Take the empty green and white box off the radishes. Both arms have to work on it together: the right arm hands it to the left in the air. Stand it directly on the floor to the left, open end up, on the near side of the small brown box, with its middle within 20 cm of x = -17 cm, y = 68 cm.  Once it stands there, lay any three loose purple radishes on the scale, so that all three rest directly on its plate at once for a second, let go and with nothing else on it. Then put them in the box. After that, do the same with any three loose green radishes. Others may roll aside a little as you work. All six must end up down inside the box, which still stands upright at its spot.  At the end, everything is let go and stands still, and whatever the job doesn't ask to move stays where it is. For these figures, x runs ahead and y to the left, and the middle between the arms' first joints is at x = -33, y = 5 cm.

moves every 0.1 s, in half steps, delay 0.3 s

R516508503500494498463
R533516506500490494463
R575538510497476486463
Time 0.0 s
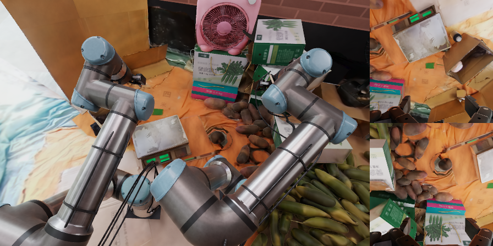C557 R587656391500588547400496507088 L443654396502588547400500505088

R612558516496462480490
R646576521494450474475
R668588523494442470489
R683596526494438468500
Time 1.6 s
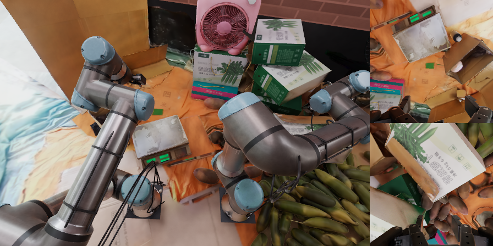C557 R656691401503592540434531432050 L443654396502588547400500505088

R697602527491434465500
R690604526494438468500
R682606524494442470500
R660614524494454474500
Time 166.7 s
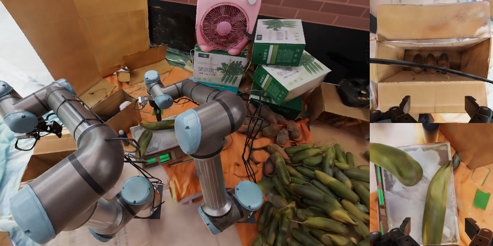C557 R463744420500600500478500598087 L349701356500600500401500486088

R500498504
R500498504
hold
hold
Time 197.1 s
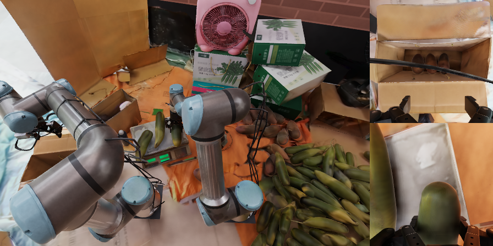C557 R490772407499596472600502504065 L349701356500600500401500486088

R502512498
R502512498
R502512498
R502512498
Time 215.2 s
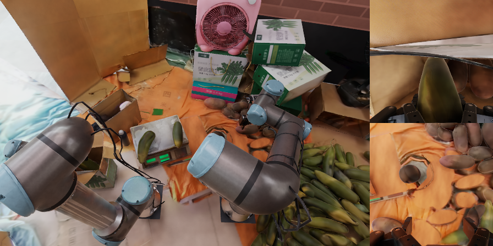C557 R589722385499600500600501505083 L369749348547586520414550489061

L500518500
L498516500
L498516500
L498514500
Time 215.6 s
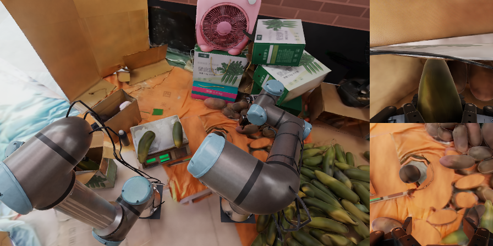C557 R589722385499600500600501505083 L369751348547586520414550489061

L500512500
L500512500
L500510500
L500510500
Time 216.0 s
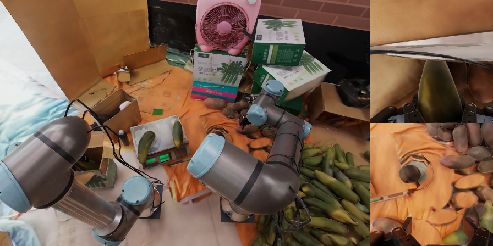C557 R589722385499600500600501505083 L369753348547586520414550489061

L500508500
L500508500
L498506500
L498506500
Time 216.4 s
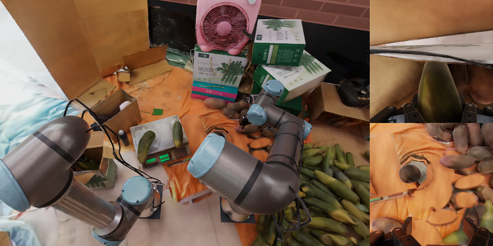C557 R589722385499600500600501505083 L369754348547586520414550489061

L498506500
L498506500
L498508500
L498508500
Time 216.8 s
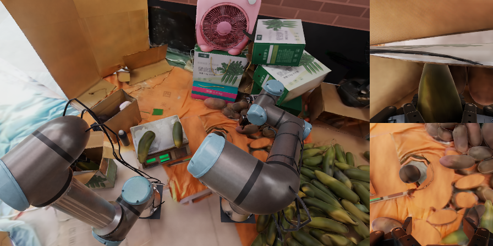C557 R589722385499600500600501505083 L369755348547586520414550489061

L498508500
L498508500
L498506500
hold
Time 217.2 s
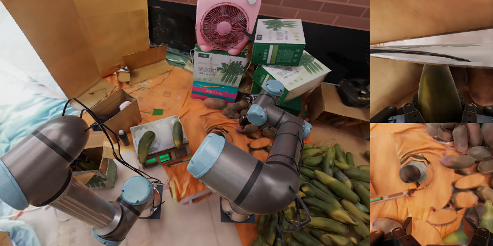C557 R589722385499600500600501505083 L369756348547586520414550489061

hold
hold
hold
hold
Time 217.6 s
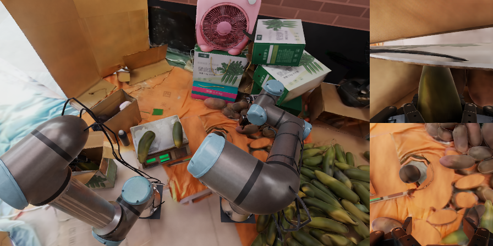C557 R589722385499600500600501505083 L369757348547586520414550489061

L500500500500500500520
L500498500500500500520
L500498500500500500520
L500498500500500500520
L500498500500500500516
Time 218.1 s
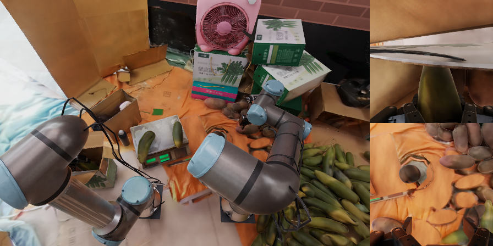C557 R589722385499600500600501505083 L369757348547586520414550489061

hold
hold
hold
hold
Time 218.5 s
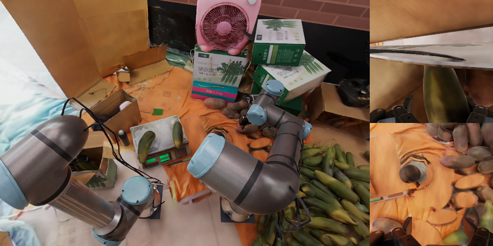C557 R589722385499600500600501505083 L369757348547586520414550489081

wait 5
L490484499
L480468498
L464436497
L451412494
L455372493
L463340495
L482314499
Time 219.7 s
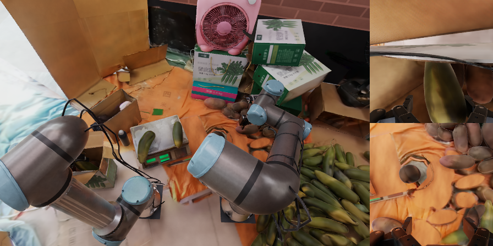C557 R589722385499600500600501505083 L366754348547586520414550489081

L500300504
L540310525
L578324544
L612348570496500500500
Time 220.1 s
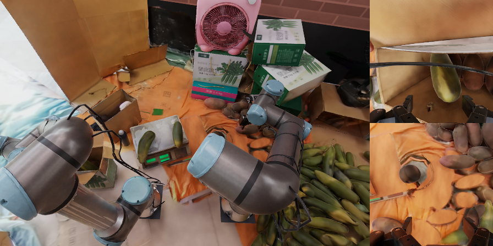C557 R589722385499600500600501505083 L362736348547586520414550489081

L635370588494502500500
L647400611484504505507
L652424627477506508507
L649448645469510512507
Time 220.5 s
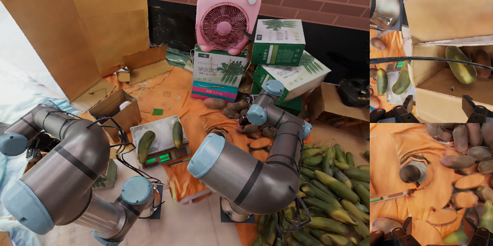C557 R589722385499600500600501505083 L369715353547586520414550489081

L646464657461512515507
L643476666457514517500
L641480672453516518500
L643490670451516518500
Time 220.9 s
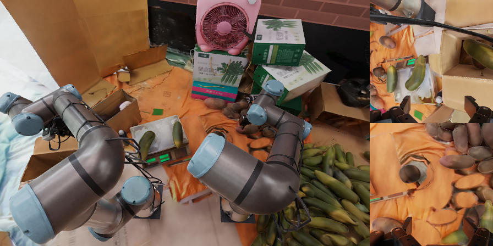C557 R589722385499600500600501505083 L386704368545589511412546487088

L647496665451516518500
L652508653451516520500
L657518642453516520500
L664534626453516520500
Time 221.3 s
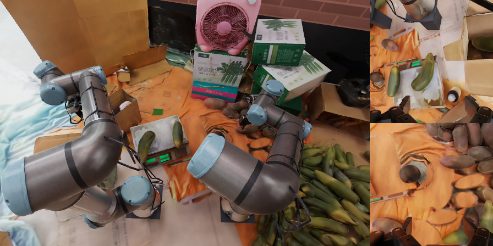C557 R589722385499600500600501505083 L403701388539592492408537485088

L669546612455516519500
L678562593455516517500
L682574576455516517500
L689588560455516517500
